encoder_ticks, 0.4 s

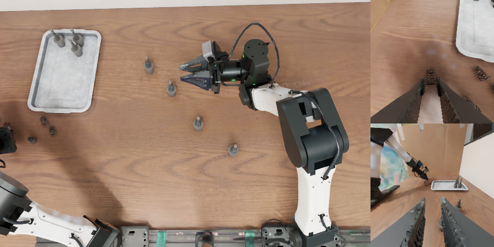R joints 17 128 71 58 -76 4, 413 45 174, -4 100 0, 100 4 -5, 31. L joints 57 115 64 -6 30 41, 310 585 33, 67 13 -73, 14 -99 -4, 17. Camera 24 24 895, 33 3 -94, -1 -100 -3
2247,3501,2857,2706,1187,2097,31,2700,3359,2772,1982,2387,2514,17

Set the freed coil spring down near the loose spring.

2237,3473,2846,2698,1173,2069,31,2702,3364,2751,1978,2391,2513,12
